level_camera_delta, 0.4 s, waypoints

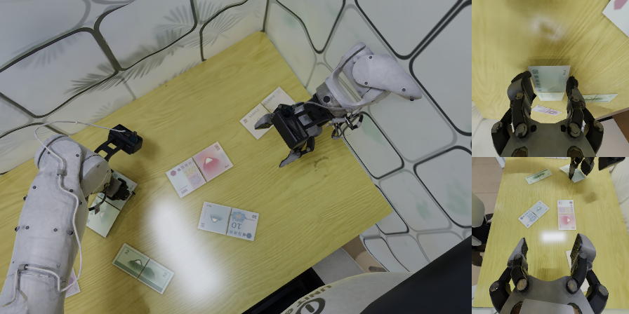R 70 768 206, -72 55 -43, -52 0 85, 89. L -278 876 136, 2 100 0, 85 -1 -52, 62. Camera 912, 0 97 23, 100 0 0

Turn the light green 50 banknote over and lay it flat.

R394515474499499500499 L540418499543515471493
